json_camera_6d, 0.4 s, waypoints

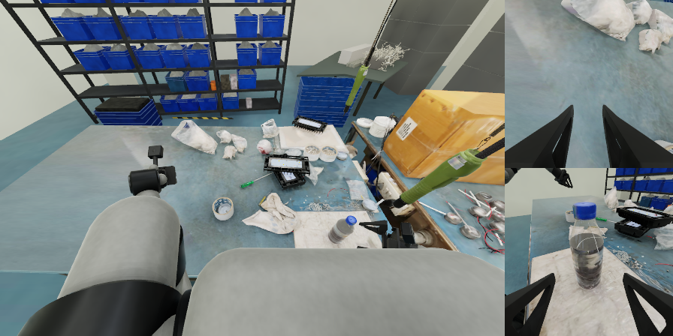R 374 232 550, -86 -18 47, 47 -63 62, 89. L -335 27 654, -12 -5 99, 99 -12 12, 38. Base. Camera 647, 0 -70 -72
{"right": {"position": [0.374, 0.232, 0.550], "rotation": [-0.189, -0.754, -0.629, 0.469, -0.632, 0.617], "gripper": 0.089}, "left": {"position": [-0.335, 0.027, 0.654], "rotation": [-0.111, -0.992, -0.067, 0.986, -0.118, 0.117], "gripper": 0.038}, "base": [0.000, 0.000, 0.000]}

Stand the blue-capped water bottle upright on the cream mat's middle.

{"done": true}
